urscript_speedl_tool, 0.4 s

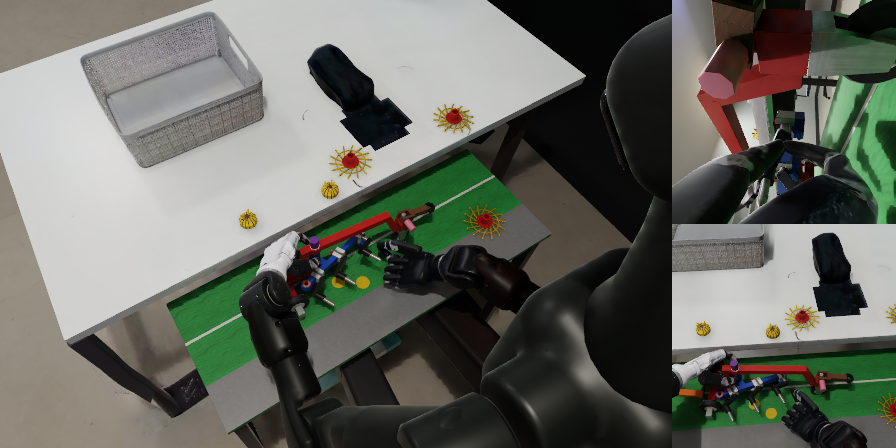R 89 942 563, -85 -9 51, -5 100 8, 0, tips 0 96 164, -1 122 179, -14 93 121, -32 100 124, -51 106 119. L -41 912 519, 67 70 24, -33 -1 94, 19, tips -3 103 162, -4 147 168, 12 111 112, 28 109 113, 48 110 110. Camera 882, 0 84 55, 100 0 0

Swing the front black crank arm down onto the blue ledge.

speedl(in_tool([0.001, 0.001, -0.001, 0.00, 0.00, 0.00]), a=5) # right
rq_move(255) # right
set_thumb([0.000, 0.000, 0.000]) # right
set_index([0.000, 0.000, 0.000]) # right
set_middle([0.000, 0.000, 0.000]) # right
set_ring([0.000, 0.000, 0.000]) # right
set_little([0.000, 0.000, 0.000]) # right
speedl(in_tool([0.000, 0.000, 0.000, 0.00, 0.00, 0.00]), a=5) # left
rq_move(255) # left
set_thumb([0.000, 0.000, 0.000]) # left
set_index([0.000, 0.000, 0.000]) # left
set_middle([0.000, 0.000, 0.000]) # left
set_ring([0.000, 0.000, 0.000]) # left
set_little([0.000, 0.000, 0.000]) # left
